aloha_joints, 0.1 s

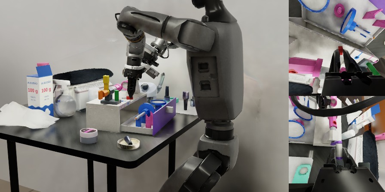R joints -66 -71 74 22 34 -29 49, 344 -139 154, 31 65 -69, 85 13 50, 15. L joints -109 27 -110 3 -21 17 -63, 281 9 100, 8 6 -99, -55 84 0, 10. Camera -322 1008 340, 47 -86 -21, -88 -48 1
[-1.911, 0.470, -1.913, 0.045, -0.365, 0.289, -1.099, 0.12, -1.160, -1.246, 1.291, 0.392, 0.586, -0.512, 0.856, 0.19]

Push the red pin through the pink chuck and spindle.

[-1.985, 0.522, -1.858, 0.026, -0.413, 0.279, -1.163, 0.00, -1.160, -1.246, 1.291, 0.392, 0.586, -0.512, 0.856, 0.16]
